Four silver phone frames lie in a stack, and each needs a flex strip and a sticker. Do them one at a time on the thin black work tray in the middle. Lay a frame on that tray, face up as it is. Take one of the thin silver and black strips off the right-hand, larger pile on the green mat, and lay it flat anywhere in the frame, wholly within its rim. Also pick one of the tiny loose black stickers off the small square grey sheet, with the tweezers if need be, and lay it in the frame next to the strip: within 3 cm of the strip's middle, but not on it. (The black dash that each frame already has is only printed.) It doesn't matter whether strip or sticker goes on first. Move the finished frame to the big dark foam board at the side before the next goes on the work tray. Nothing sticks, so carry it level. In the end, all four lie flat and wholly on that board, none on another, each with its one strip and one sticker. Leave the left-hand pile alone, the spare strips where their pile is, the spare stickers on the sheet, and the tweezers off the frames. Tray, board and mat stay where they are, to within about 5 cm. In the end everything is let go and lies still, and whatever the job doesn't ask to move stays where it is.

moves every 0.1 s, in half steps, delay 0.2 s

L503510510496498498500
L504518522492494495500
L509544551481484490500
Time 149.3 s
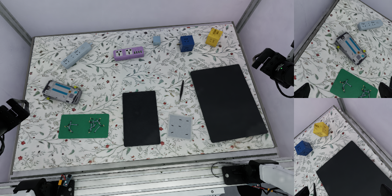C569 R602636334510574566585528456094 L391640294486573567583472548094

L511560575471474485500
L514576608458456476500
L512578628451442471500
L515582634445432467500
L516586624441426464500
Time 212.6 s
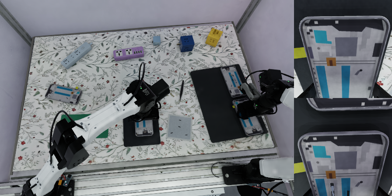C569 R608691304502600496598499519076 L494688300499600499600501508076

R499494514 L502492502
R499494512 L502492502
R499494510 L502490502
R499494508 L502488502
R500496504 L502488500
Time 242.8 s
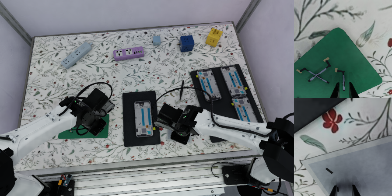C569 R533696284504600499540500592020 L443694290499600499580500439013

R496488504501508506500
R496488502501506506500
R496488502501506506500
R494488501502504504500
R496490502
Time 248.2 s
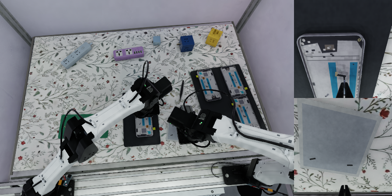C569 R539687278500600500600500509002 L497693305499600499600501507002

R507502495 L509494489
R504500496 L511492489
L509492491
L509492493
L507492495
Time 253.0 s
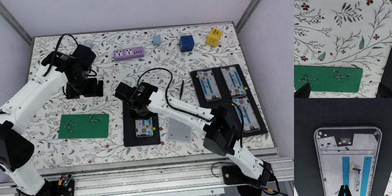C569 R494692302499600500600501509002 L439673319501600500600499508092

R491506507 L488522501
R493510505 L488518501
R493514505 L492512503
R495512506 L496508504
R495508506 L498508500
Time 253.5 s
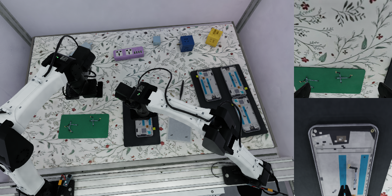C569 R494692302500600500600500509002 L438675319500600500600500507092

R496500504 L500508498
R498496504 L498506498
R498496502
hold
hold
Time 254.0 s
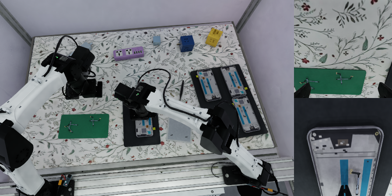C569 R493693303500600499600500508002 L438675319501600500600499507092

hold
hold
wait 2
R500498502502498502510
R500496502502498502510
R500490502502498502506
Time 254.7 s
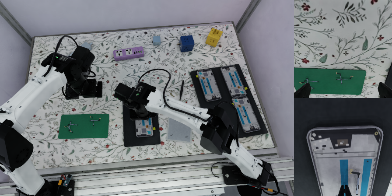C569 R493693303500600499600500507005 L438675319501600500600499507092

R500480502504498504500
R498472502503498506500
R498464502505498507500
R496460502505498509540
R496458502505496509540
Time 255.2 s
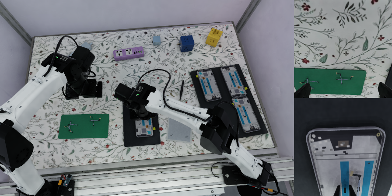C569 R493694303500600499600500507011 L437676319500600500600500507092

R498462504505496507540
R498470502504496504540
R500478502504496504538
R500480502502496502520
R500486502
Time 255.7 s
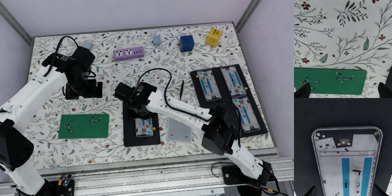C569 R493692303498600500600502507091 L437676319500600499600500507092

R502494500500496500500
R502500498
R504508498498496498500
R504516496498496496500
R506522497497496494500
R507526495497496494500
R508530497497496492500
R508528497497496494500
R506524497497496494500
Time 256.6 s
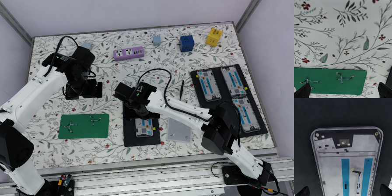C569 R493693303499600500600501507093 L437676319500600499600500507092

R506520499499496494500
R506518497498496496500
R506516499498496496500
R506516499498496496500
R506514499
R504514498
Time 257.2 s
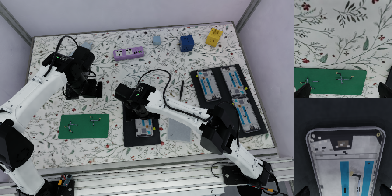C569 R493694303500600500600500507093 L437676319500600499600500507092

R504510498
R504506498
R502502500
hold
hold
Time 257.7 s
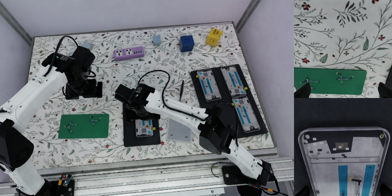C569 R494696302501600499600499509093 L437676319500600499600500507092

R500498502500500500475
R500498502500500500475
R502498502500502498483
R502498500500502498493
R504490498500502498493
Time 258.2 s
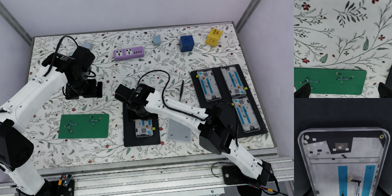C569 R493696302501600499600499509076 L437676319500600499600500507092

R506482499500502498493
R519458494
R531436489
R563428488
R594422487
R623426496504498504490
R633434515509498513490
R642448528510496517504
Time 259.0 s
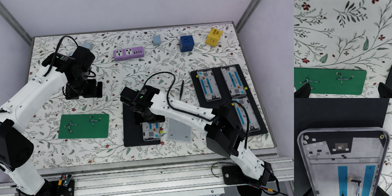C569 R507692297509599494599491510076 L437676319500600499600500507092

R642460530512494517500
R636468527512492517500
R636472525512488517500
R638474523513488515500
R643476522513486513500
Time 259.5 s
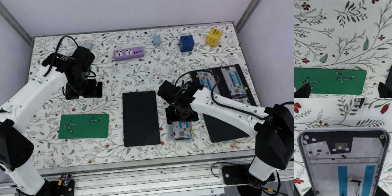C569 R540688297507600493599494510076 L437676319500600499600500507092

R643478520511486511500
R643480518511484509500
R627486516511486507500
R613492513509486507500
R573504511510486505500
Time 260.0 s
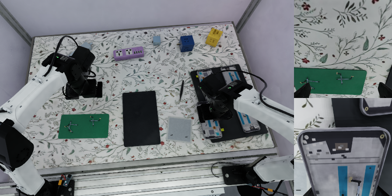C569 R570687299503600494599497511076 L437676319500600499600500507092

R543514512510486505500
R515518511510488505500
R503516514512492505500
R500508516512498505500
R498502516510500505500
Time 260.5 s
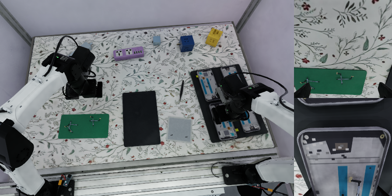C569 R580690298503600494598498517076 L437676319500600499600500507092

R501496514508502505490
R501496512508502503504
R501496512506502503500
R501496510506502503500
R501496508506502503500
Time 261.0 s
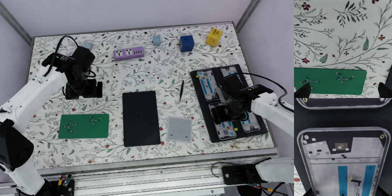C569 R580691299502600497598498519076 L437676319500600499600500507092

R501496506
R500496504
R498494502
R498494500
hold
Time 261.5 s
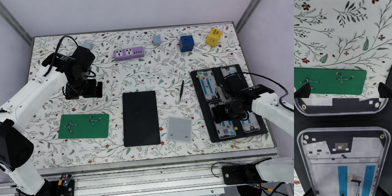C569 R580691300501600499598499518076 L437676319500600499600500507092

hold
R500502498498500500490
R500502498498500500504
hold
R498508498
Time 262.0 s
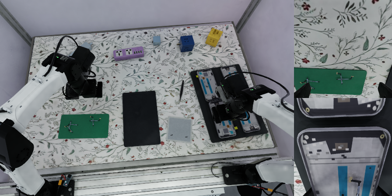C569 R580690301501600500598499518076 L437676319500600499600500507092

R498512498
R498518498
R498522500
R498524502
R496526504
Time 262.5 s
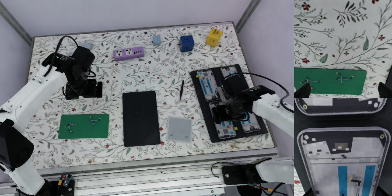C569 R580691300501600499598499518076 L437676319500600499600500507092

R496522504
R498516504
R498510502498500500519
R498508502498500500519
R498506500498500500515
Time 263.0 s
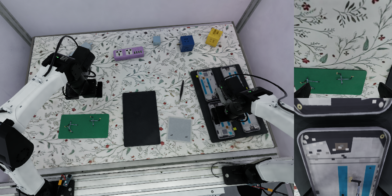C569 R580693300501600500598499518079 L437676319500600499600500507092

R498506500
R498492500
R498480500
R498448500
R498416502
R495388508
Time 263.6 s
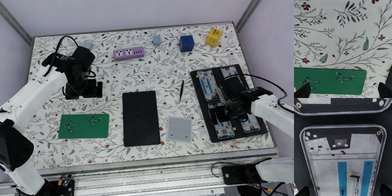C569 R580693299502600498598499518094 L437676319500600499600500507092

R498378502
R501402492
R504428484492500499500
R506458480490500499500
R504474484492500499500
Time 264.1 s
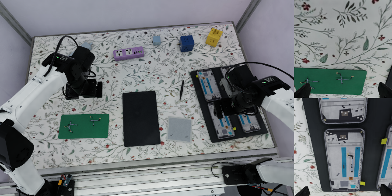C569 R579675303500600502598499518094 L437676319500600499600500507092

R501482492
R500484498
R498484504
R497484506
R497486506
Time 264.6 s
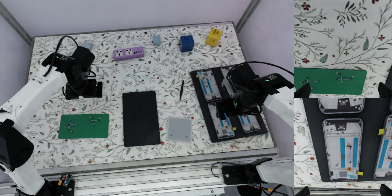C569 R580673300502600497598499518094 L437676319500600499600500507092

R500492502
hold
hold
hold
hold
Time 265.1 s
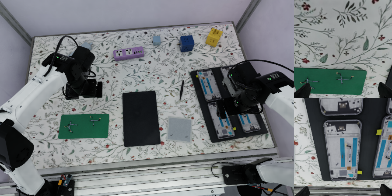C569 R580672301502600498598499518094 L437676319500600499600500507092

hold
hold
hold
hold
hold
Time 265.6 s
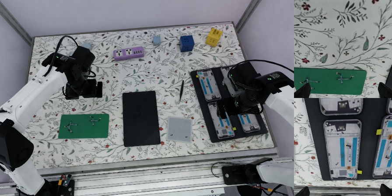C569 R580672301502600498598499518094 L437676319500600499600500507092

hold
hold
hold
hold
hold
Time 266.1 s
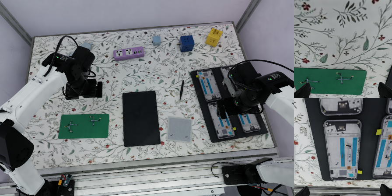C569 R580672301502600498598499518094 L437676319500600499600500507092

hold
hold
hold
hold
hold
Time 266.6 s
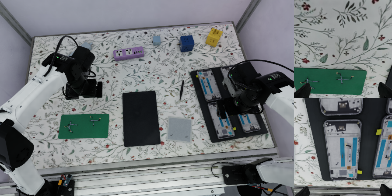C569 R580672301502600498598499518094 L437676319500600499600500507092

done
